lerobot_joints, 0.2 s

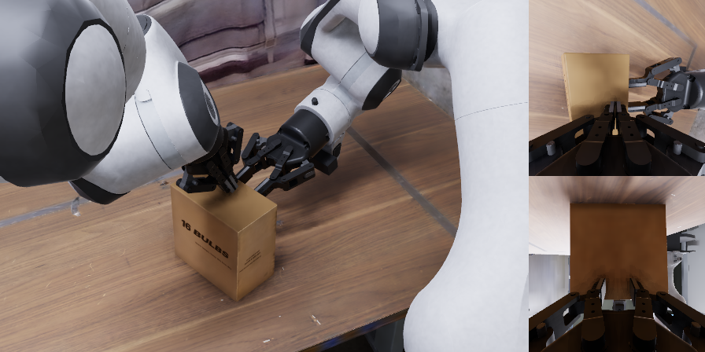R joints -17 44 -2 -96 51 78 -15, 523 -202 132, -34 91 -25, -93 -36 0, 34. L joints -25 16 -13 -124 -30 158 -75, 500 -151 174, 14 -41 -90, 31 -85 43, 2. Camera -221 134 806, 70 -34 -63, -43 -90 0
{"right_j1.pos": -16.8, "right_j2.pos": 44.1, "right_j3.pos": -1.5, "right_j4.pos": -95.6, "right_j5.pos": 51.2, "right_j6.pos": 78.0, "right_j7.pos": -14.5, "right_grip.pos": 40, "left_j1.pos": -24.7, "left_j2.pos": 15.5, "left_j3.pos": -12.8, "left_j4.pos": -124.2, "left_j5.pos": -29.9, "left_j6.pos": 158.1, "left_j7.pos": -75.4, "left_grip.pos": 2}

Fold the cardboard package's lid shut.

{"right_j1.pos": -16.8, "right_j2.pos": 44.1, "right_j3.pos": -1.6, "right_j4.pos": -95.6, "right_j5.pos": 51.2, "right_j6.pos": 78.0, "right_j7.pos": -14.5, "right_grip.pos": 40, "left_j1.pos": -25.1, "left_j2.pos": 16.7, "left_j3.pos": -12.8, "left_j4.pos": -123.5, "left_j5.pos": -30.2, "left_j6.pos": 159.3, "left_j7.pos": -75.3, "left_grip.pos": 0}
